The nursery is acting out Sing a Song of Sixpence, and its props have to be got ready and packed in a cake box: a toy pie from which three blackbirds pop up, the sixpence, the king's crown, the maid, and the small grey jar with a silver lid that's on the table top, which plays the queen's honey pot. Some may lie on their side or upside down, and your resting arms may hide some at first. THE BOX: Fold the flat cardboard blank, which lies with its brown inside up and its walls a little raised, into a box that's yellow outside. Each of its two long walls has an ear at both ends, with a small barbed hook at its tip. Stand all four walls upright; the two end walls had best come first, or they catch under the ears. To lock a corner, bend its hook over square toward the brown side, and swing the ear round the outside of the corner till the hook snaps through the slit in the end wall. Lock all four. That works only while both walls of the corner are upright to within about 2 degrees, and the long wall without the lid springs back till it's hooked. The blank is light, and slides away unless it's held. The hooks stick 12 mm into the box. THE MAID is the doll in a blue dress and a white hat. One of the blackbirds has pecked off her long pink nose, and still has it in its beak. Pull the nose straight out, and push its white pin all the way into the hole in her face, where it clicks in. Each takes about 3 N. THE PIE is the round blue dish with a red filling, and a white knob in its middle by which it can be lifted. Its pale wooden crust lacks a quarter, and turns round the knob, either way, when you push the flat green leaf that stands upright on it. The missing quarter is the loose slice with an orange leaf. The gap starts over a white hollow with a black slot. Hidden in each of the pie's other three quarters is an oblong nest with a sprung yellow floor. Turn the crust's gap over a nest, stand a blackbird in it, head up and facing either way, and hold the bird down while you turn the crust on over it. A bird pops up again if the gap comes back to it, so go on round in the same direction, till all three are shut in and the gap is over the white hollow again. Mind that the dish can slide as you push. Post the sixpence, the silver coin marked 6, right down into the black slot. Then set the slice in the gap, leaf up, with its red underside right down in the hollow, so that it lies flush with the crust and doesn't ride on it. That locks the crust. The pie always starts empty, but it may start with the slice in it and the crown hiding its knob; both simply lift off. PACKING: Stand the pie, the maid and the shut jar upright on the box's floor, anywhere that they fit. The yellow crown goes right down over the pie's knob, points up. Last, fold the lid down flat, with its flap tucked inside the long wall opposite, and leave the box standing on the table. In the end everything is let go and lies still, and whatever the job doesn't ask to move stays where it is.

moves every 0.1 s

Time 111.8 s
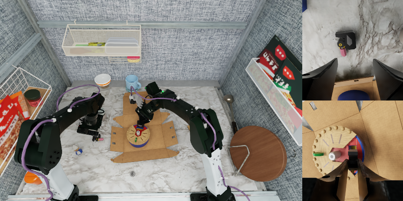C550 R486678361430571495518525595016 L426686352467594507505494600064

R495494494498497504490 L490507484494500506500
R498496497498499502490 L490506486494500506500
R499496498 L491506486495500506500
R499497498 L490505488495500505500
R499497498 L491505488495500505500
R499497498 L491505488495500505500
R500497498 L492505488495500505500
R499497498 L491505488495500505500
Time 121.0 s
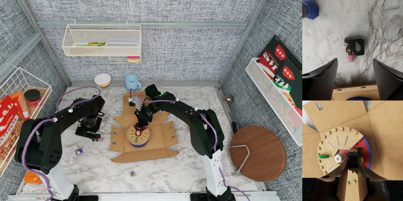C550 R484680358429570492516527595016 L423688349462592502505500600064

R500491503
R500492504
R500492504
R500492504
R500492504
R500492504
R500492504
R501493504
R501494503
R501495502
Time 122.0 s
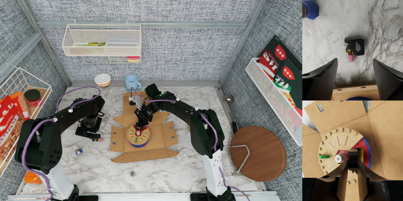C550 R484679358428569493517528595016 L423688349462592502505500600064

R500495501
R500495501
R500495501
R500495501
R500495501
R500495501
R500495501
R500498502
R501501503501501501490
R501504503
R501506503
R501510501
R501513498
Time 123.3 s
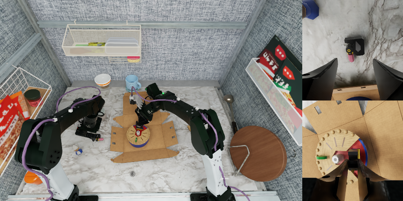C550 R484679360427568495517526595016 L423688349462592502505500600064

R501515497
R502516497
R501514497
R502513497
R502513498
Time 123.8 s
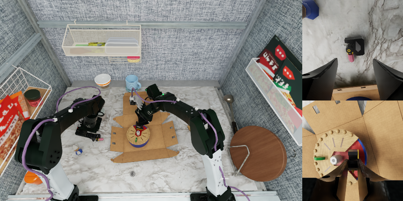C550 R484680360427568495517525595016 L423688349462592502505500600064

R503513499
R503513500498500498490
R503513502
R503514502499500498490
R502514502500500498490
R501516500504500497490
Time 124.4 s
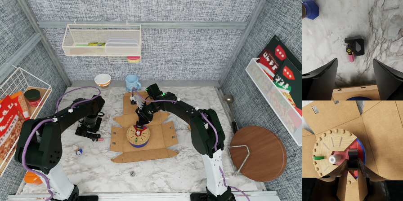C550 R485680361426568496518525595016 L423688349462592502505500600064

R501518498508500496490
R501519496511500495490
R502515496514500494490
R500515496514500494490
R499517496514500494490
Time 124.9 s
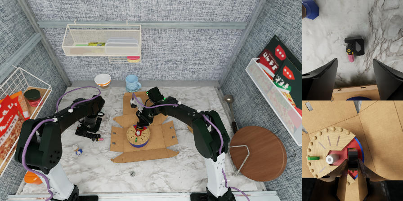C550 R485681361427568504519515597016 L423688349462592502505500600064

R499519495513500494490
R499520495513500493490
R499520496510500493490
R500520496506500494490
R501520497503500494490
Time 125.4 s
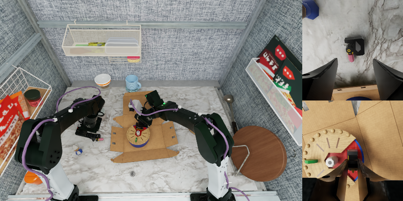C550 R484681360427568511519504598016 L423688349462592502505500600064

R503520497502500494490
R504520496502500494490
R504520496502500494490
R504520496502500494490
R504520496501500494490
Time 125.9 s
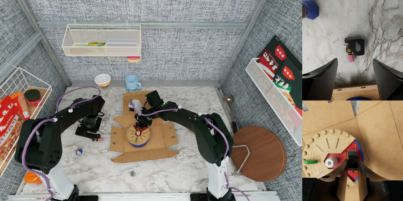C550 R484681360427568512519503598016 L423688349462592502505500600064

R504520496501500494490
R504515496501500494490
R504511497500500494490
R503506497500500494490
R503502497500500494490
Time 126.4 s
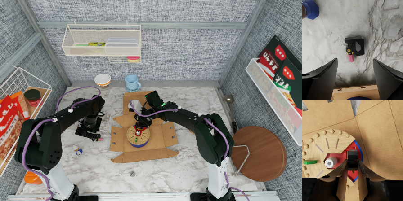C550 R484681360428568512519502598016 L423688349462592502505500600064

R503497498500500494490
R501493499500500496490
R499489500
R498487500500500498490
R500489500493500499490
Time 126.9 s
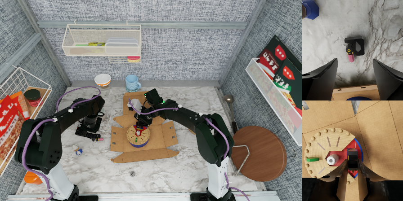C550 R485679360430570511519503598016 L423688349462592502505500600064

R501492500487500501490
R502497499480499502490
R504510495473499502490
R507520492475500500490
R507521487480500499490
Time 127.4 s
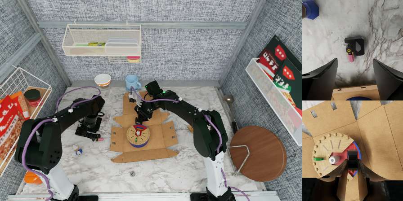C550 R484674363427569501518518597016 L423688349462592502505500600064

R503515485486499499490
R499509489491499500490
R499509493493499500490
R499508495494500500490
R499509496495500499490
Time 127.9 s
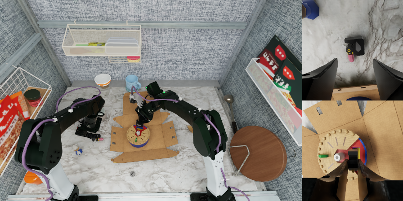C550 R485675360427569497518523596016 L423688349462592502505500600064

R499509496495500499490
R499509497495500499490
R499509497495500499490
R499509497495500499490
R499508497495500500490
R499509497495500500490
R499508498496500500490
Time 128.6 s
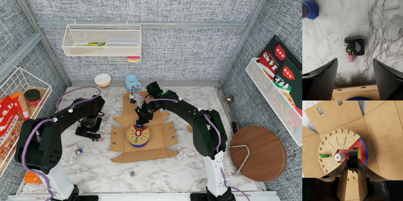C550 R485675360427569496518524595016 L423688349462592502505500600064

R499508498496500499490
R499508498496500499490
R499508498496500499490
R499509498497500499490
R499509498497500499490
R499508498497500500490
R499509498497500499490
R499509498497500499490
R499509498497500499490
R499509498497500500490
R499508498497500500490
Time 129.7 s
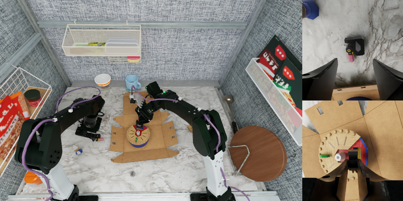C550 R485675360427569496518525595016 L423688349462592502505500600064

R499508498497500500490
R499507498
R499508498
R499508498
R499507498
R499507498
R499510499498500501490
R498513499498501503490
R498516499498501503490
R499518498498501502490
R499514500
